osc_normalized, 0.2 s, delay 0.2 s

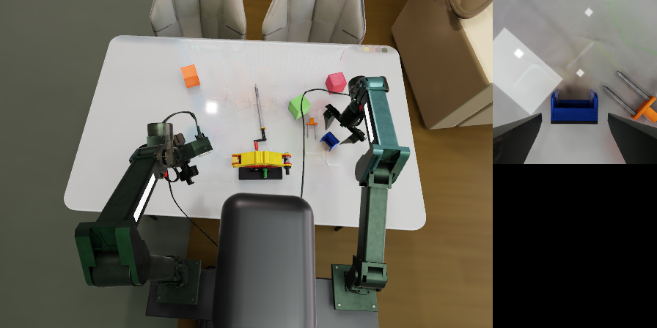R 482 -249 70, -16 20 -97, 77 64 0, 72. L 351 248 153, 37 -19 -91, 87 42 27, 60. Camera 46 49 949, 34 2 -94, 3 -100 -1

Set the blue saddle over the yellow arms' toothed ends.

[-0.002, 0.004, -0.086, 0.000, 0.003, 0.000, -0.48, 0.000, 0.000, 0.000, 0.000, 0.000, 0.000, -0.24]
